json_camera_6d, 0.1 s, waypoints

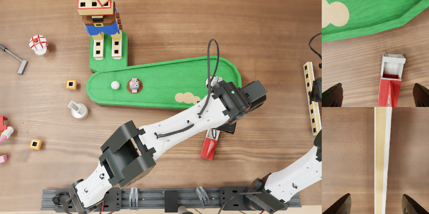R 509 -30 877, 2 28 96, 100 1 -2, 51. L 152 39 822, 0 18 98, 97 23 -4, 72. Camera 907, -1 -28 -96
{"right": {"position": [0.509, -0.030, 0.877], "rotation": [0.016, -0.960, 0.281, 1.000, 0.009, -0.024], "gripper": 0.051}, "left": {"position": [0.152, 0.039, 0.822], "rotation": [0.238, -0.956, 0.172, 0.971, 0.234, -0.040], "gripper": 0.072}}

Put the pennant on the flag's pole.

{"right": {"position": [0.513, -0.027, 0.887], "rotation": [0.021, -0.953, 0.304, 1.000, 0.021, -0.004], "gripper": 0.050}, "left": {"position": [0.172, 0.062, 0.837], "rotation": [0.285, -0.937, 0.203, 0.958, 0.273, -0.085], "gripper": 0.072}}
